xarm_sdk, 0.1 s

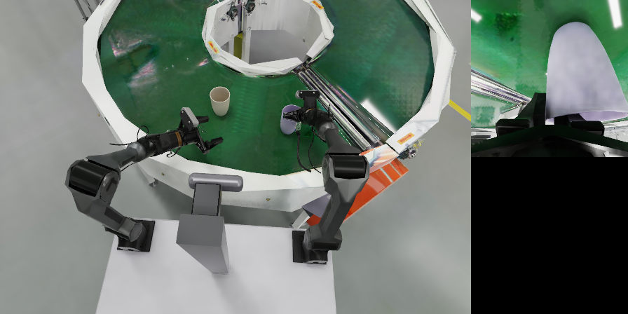R 480 -264 97, 64 11 -76, -12 99 5, 7. L 340 64 165, 54 -79 -31, 83 56 0, 85. Camera -187 -41 987, 46 2 -89, 6 -100 1
right.set_servo_cartesian([479.8, -264.3, 97.0, 176.4, 40.6, -175.7])
right.set_gripper_position(73)
left.set_servo_cartesian([340.0, 64.3, 165.4, -179.7, 72.0, 124.7])
left.set_gripper_position(850)

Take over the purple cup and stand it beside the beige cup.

right.set_servo_cartesian([473.2, -252.6, 133.0, 175.4, 40.3, -172.9])
right.set_gripper_position(0)
left.set_servo_cartesian([340.1, 64.5, 165.4, -179.8, 72.0, 124.6])
